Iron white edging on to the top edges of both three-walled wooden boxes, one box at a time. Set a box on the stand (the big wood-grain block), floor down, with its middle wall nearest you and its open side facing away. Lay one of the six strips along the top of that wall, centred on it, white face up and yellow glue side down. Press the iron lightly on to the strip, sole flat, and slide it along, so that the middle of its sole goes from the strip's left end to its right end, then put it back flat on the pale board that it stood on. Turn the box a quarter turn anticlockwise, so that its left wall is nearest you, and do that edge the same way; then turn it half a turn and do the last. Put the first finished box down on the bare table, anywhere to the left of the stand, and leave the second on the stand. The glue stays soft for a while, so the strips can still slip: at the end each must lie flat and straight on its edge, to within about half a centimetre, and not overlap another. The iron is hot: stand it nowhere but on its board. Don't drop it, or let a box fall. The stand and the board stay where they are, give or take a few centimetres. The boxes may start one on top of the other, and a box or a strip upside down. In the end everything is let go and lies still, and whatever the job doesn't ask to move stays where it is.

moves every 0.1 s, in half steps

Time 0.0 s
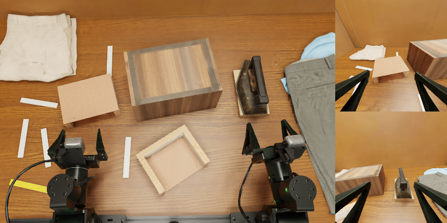C570 R564675307488500599598513512094 L440686306495515599600505505094

R495464495491500498500 L499456496489500499500
R487428491482500497500 L498410492481500497500
R478396489469502492500 L495364491466500497500
R478386489459506489500 L493348491455500496500
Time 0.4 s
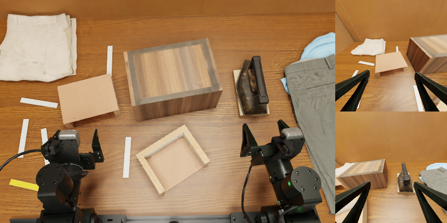C570 R559670305483521596598513514094 L439677303495538592600505504094

R484402494448510485500 L492360492443500495500
R489406499446514486500 L495364495442502493500
R488404501447516488500 L493368498445502495500
R482404503445516490500 L494374502449502496500
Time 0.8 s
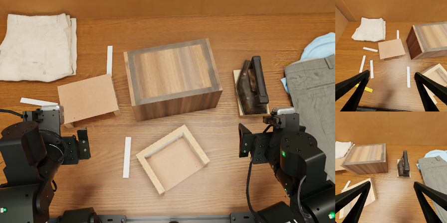C570 R554660301489562578599505511094 L438659298496575566600502504094

R479408506450516493500 L495414504457504495500
R475412507453514497500 L495454505466504497500
R480446503462512498500 L499478502483504499500
R482474503470510498500 L500480508
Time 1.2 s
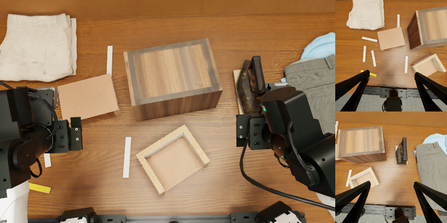C570 R552653301499585552600498505094 L438655298498589546600500503094

R486492502484506500500 L500480508506502500500
R488482503499504504500 L499478504506502500500
R493476504506504507500 L499478504506502500500
R494476502506502507500 L499478504506502500500
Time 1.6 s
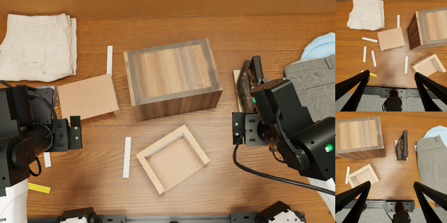C570 R551654301501589546600497503094 L438653298498588547600500503094

R495478504505502505500 L501486504
R495480504505502505500 L501494502
R495486504
R496492501
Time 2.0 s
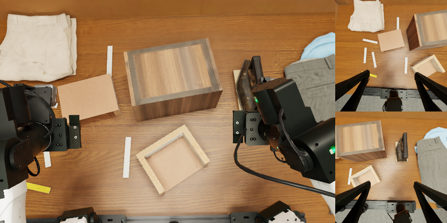C570 R550652301500588548600499502094 L438652299499588548600500502094

R498496501
hold
hold
hold
R510516520502500499500 L498506501511508509500
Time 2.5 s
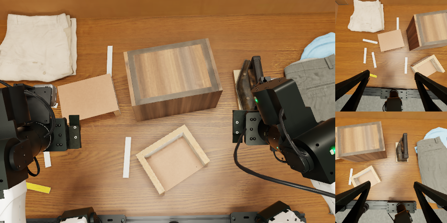C570 R550651301499587549600500502094 L438652299499587549600501502094

R520532540506500498500 L499512502519518517500
R534562569506498498488 L496540507524532533492
R547588578503494495488 L495564512523542544492
R551600585503492495487 L492582517521548552490
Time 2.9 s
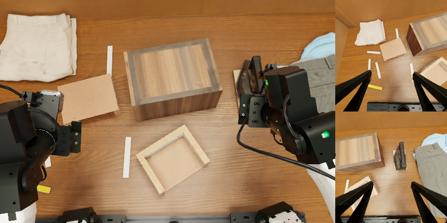C570 R555658315500582557600502497080 L437655302495575566598516489085

R549608586500488494492 L492586517520552557494
R547612586498488494489 L492588517521554559492
R547612585499488496492 L495590518521554559494
R543608579501488496490 L497590519521556559492
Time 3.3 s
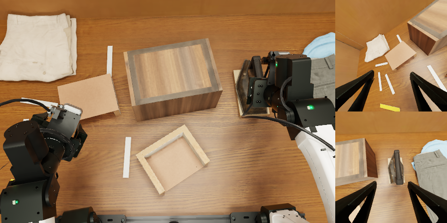C570 R564672334501578563600500498066 L435666307493559580584547473074

R541604574499488498493 L503590518521558559494
R531584550498490499494 L507590519521560559492
R523570531496492499500 L512590520521562559494
R511544509496492499500 L514598519518564555492
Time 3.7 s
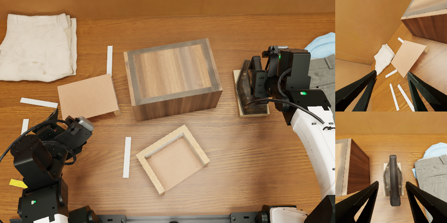C570 R569682344500577564600500500059 L432677313498543590556575465064

R508532498496494499500 L518608518515564552494
R506524492496496499500 L523612516514566550492
R506524490 L527610513516566550494
R506524490 L529600508520566548492
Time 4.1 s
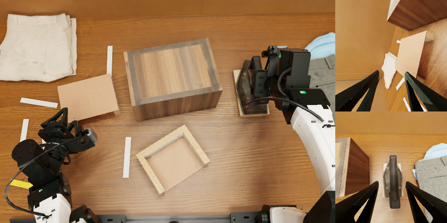C570 R569683345500577564600499501059 L430690319512532594521592466053

R506524490 L532598503519564547494
R504518493 L536596494514554535495
R503510497 L536594488508544527500
R502506499 L534578482504530513500
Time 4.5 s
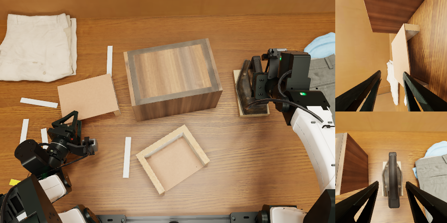C570 R570685344499578563600499502059 L431704322528527592494596473047

R500504500 L529568479499518504500
L525546478496512499500
L521528479495506495500
L516512483497504497500
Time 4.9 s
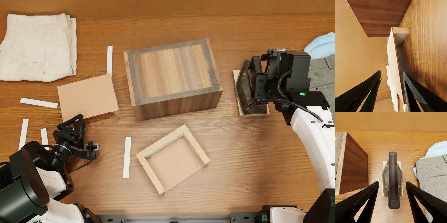C570 R570686344499578563600499502059 L432709322532527591490596475047

L516512483495502495500
L516512483495502495500
L516512483494502493500
L511508487496502495500
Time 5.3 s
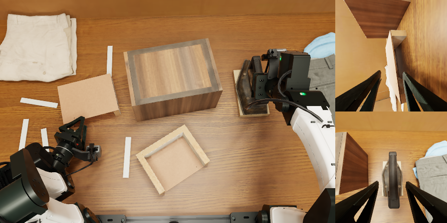C570 R570686344499578563600499502059 L433710320533528590491596473047

L509504493
L505502496
hold
hold
hold
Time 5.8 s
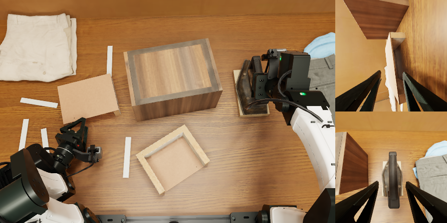C570 R570686344499578563600499502059 L434710319533528590491596473047

L497494532504500501500
L492486567509498504500
L493492577507496504500
L495502570505494503500
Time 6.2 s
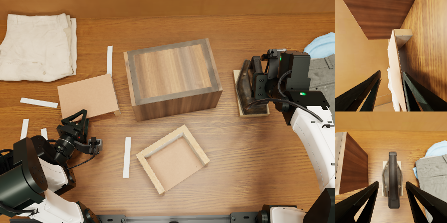C570 R570686344499578563600499502059 L435710327535525590489597477047

L506524542495492497500
L513536525488492495500
L508526514491492496500
L496508516498492501500
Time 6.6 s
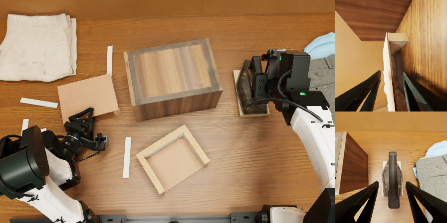C570 R570686344499578563600499502059 L438715329535528589492596473047

L489498513501492502500
L491498513501494502500
L493498512
L495498512
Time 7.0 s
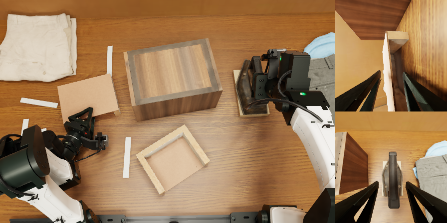C570 R570686344499578563600499502059 L438715330534529590492596472047

L494496510
L494498508
L495498505
hold
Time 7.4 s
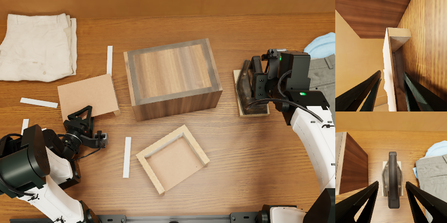C570 R570686344499578563600499502059 L437714331532528590492596473047

hold
hold
hold
L502500499500500500460
L500500500500500500460
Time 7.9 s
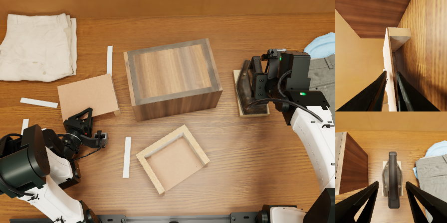C570 R570686344499578563600499502059 L437713331533527591492596475016

L500500500500500500478
L500516492494498500493
L499518490492498500494
L501522487490496501495
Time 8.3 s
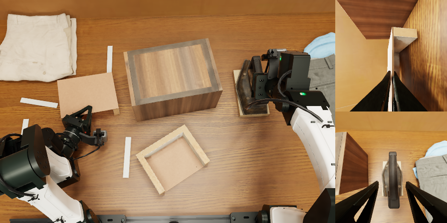C570 R570686344499578563600499502059 L437711333534523591491597479006

L501524487489496499495
L500526485487496499495
L499492488492496500495
L499458488494496502495
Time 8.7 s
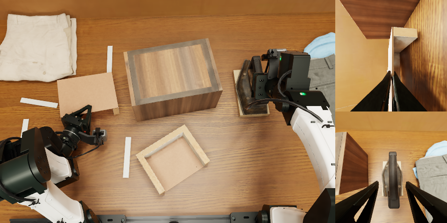C570 R570686344499578563600499502059 L437709333534525591491597477005

L494418500504496505496
L489392513510498507500
L492380523519500507500
L495362528529500508500
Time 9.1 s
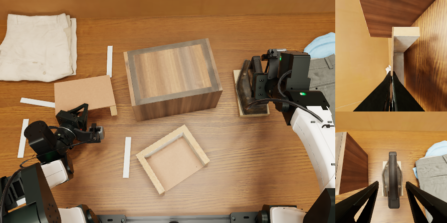C570 R570686344499578563600499502059 L436701332532531590495595469003

L504340551544502500498
L513324567554506493498
L514318573546506472498
L513322567531506456498
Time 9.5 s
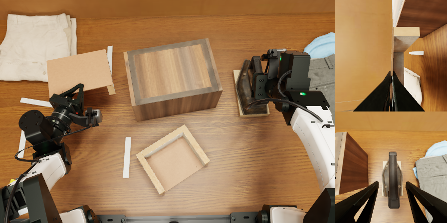C570 R570686344499578563600499502059 L437682341533513593501599485003

L508344543511506443498
L505356524497508437498
L503370510490510434498
L504364505490512436498
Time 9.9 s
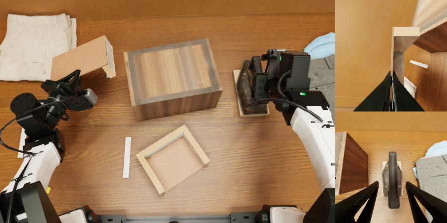C570 R570686344499578563600499502059 L437673346537516592536589471003

L504370507488514435498
L502380506486512435498
L500388508484512434498
L501396510481514433498
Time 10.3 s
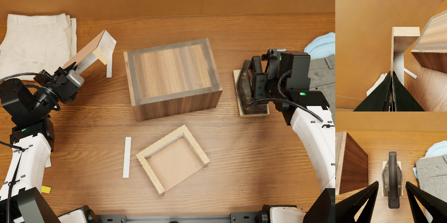C570 R570686344499578563600499502059 L437667348543520588564562455003

L501396510481514431498
L502400508478516429498
L503400503478516429498
L503396503478516429498
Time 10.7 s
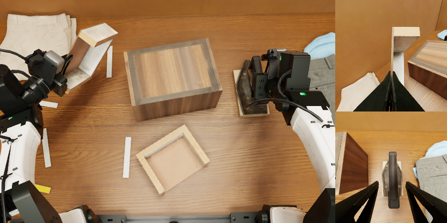C570 R570686344499578563600499502059 L435661351551520584581524446003

L504398501476516430498
L504400501474516428498
L506402498474518428498
L505404496473518427498
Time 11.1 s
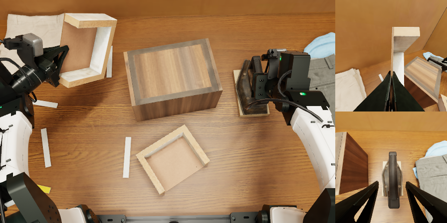C570 R570686344499578563600499502059 L435655353558516580581482444003

L505408495471518427498
L507410494469518426498
L519444495460518426498
L531480493449518423498
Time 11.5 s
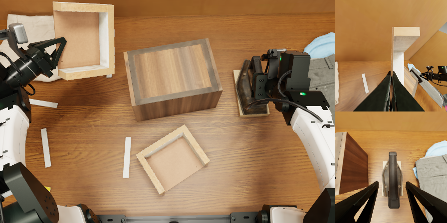C570 R570686344499578563600499502059 L435650355565507576566444450003

L551512496444518426498
L566536500441520429498
L589562506439522432498
L594574509438520434498
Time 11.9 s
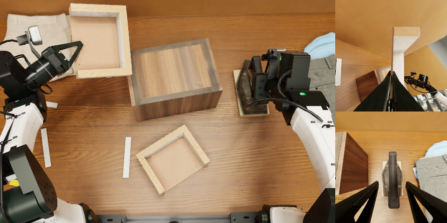C570 R570686344499578563600499502059 L445660358572505569537413467003

L594580511437518437498
L590578516437514439498
L570566513449510450498
L551558511457506458498
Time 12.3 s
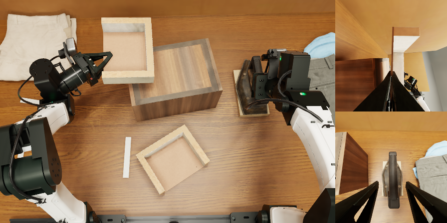C570 R570686344499578563600499502059 L460677360579504561509401494003

L524534506473502472498
L511518501487502483498
L504494499498500492498
L503480497505502496498
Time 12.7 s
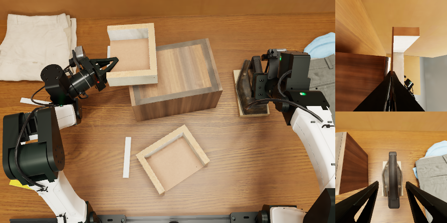C570 R570686344499578563600499502059 L462685361579504562500400507003

L503474497508502500498
L503472497510504499498
L503472497510504499498
L505472496510504499498
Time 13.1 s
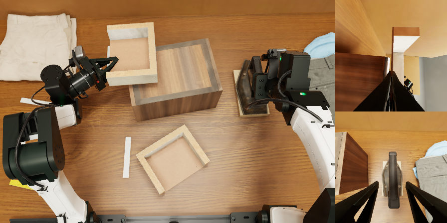C570 R570686344499578563600499502059 L462684361579503562499400506003

L505478495508504500498
L505482495506504500498
L503484495
L503486497
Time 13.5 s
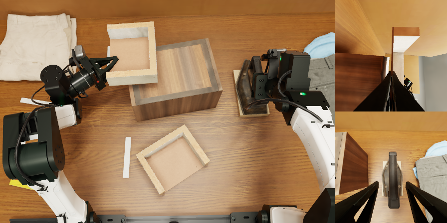C570 R570686344499578563600499502059 L462683361579502561499400505003

L501486498
L500486500
L500488500
L500488500
L500488500
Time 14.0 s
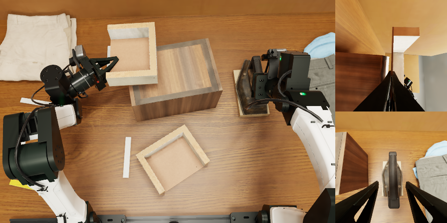C570 R570686344499578563600499502059 L462683361580502560499400504003

L500490500
L501492502
L499496502
hold
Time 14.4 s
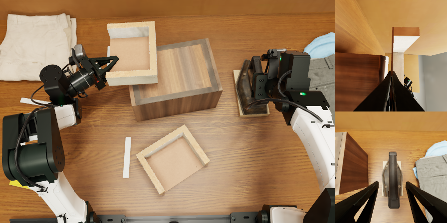C570 R570686344499578563600499502059 L462682361580501560499400503003

hold
L499516502
L499534502
L499546502
L499564502489498499498
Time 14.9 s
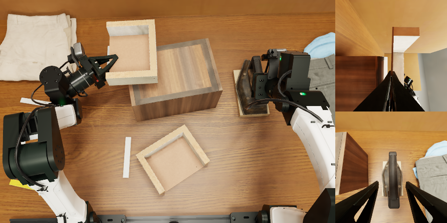C570 R570686344499578563600499502059 L462681361580499560500400497003

L499572502487498497498
L500568500489498499498
L500562500487498497498
L499554498485498498498
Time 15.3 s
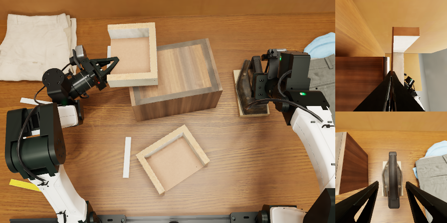C570 R570686344499578563600499502059 L462684361580499560500400497003

L499548498487498497498
L499546498487498499498
L499546498487498497498
L499546498487498497498
L499542496489498499498
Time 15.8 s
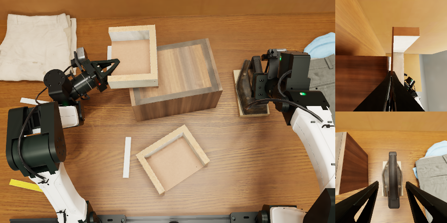C570 R570686344499578563600499502059 L462688361580500560500400501003

L499526498494498500498
L500510500
L500510500
L500508500
L500508500
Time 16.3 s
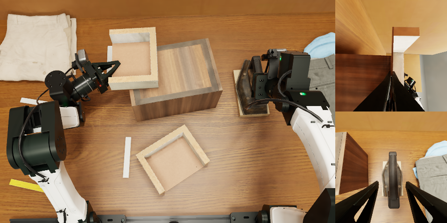C570 R570686344499578563600499502059 L462689361580501560500400501003

L500508500
L500508500
L498508501
L500508500
L499508498
L499508498
